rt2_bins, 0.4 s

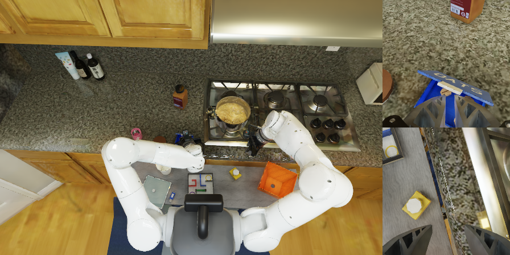R 401 -240 134, 8 25 -97, 96 -29 0, 30. L 484 92 95, 72 20 -67, 26 -97 -1, 8. Camera -99 27 1172, 51 2 -86, 2 -100 -1

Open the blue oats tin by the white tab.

0 128 128 128 128 128 128 162 149 126 137 128 128 128 234
